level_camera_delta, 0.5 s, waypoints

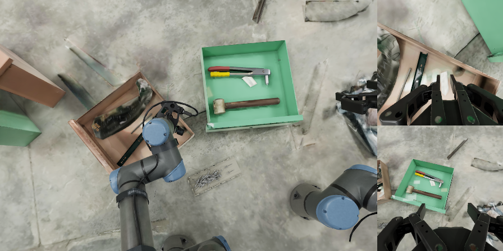R 441 594 181, -18 86 47, 93 -1 36, 87. L -76 943 135, 7 97 22, 93 2 -38, 24. Camera 1027, 0 99 14, 100 0 0

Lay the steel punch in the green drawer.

L495501500502540509499
